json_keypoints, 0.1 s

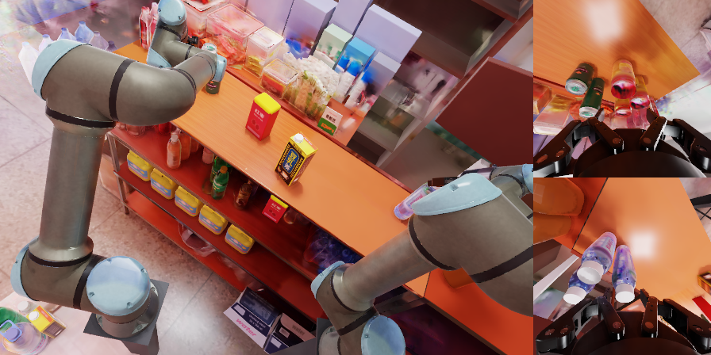R 544 -552 1014, 48 13 -87, -27 96 0, 63. L 866 454 992, 63 12 -77, -17 99 1, 87. Camera -169 152 1730, 59 -12 -79, 15 -95 26
{"right": {"points": [486.6, -567.9, 1117.6, 555.4, -592.0, 1013.6, 532.8, -511.7, 1013.5]}, "left": {"points": [790.1, 440.5, 1083.9, 856.5, 507.1, 992.2, 874.8, 401.6, 991.3]}}

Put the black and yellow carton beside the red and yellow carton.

{"right": {"points": [485.1, -568.2, 1123.6, 553.6, -592.2, 1019.5, 531.5, -512.5, 1019.4]}, "left": {"points": [786.6, 434.1, 1084.7, 852.8, 501.0, 992.9, 871.2, 395.0, 991.9]}}
